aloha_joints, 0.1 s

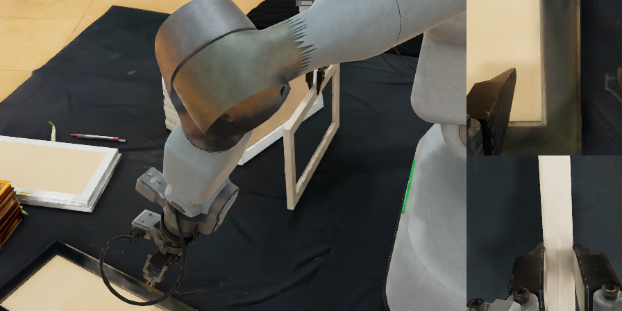R joints -53 34 1 116 -25 -41 -87, 283 -235 232, -10 17 -98, 99 -7 -11, 15. L joints -11 -41 103 -90 -113 6 -24, 438 276 78, 33 -6 -94, -18 -98 0, 55. Camera 62 885 893, 28 -75 -60, -94 -35 0
[-0.196, -0.720, 1.803, -1.562, -1.979, 0.104, -0.423, 0.55, -0.932, 0.585, 0.013, 2.022, -0.434, -0.714, -1.526, 0.15]

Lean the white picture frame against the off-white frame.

[-0.148, -0.764, 1.795, -1.479, -1.986, 0.088, -0.388, 0.56, -0.873, 0.539, 0.001, 1.922, -0.336, -0.702, -1.499, 0.00]
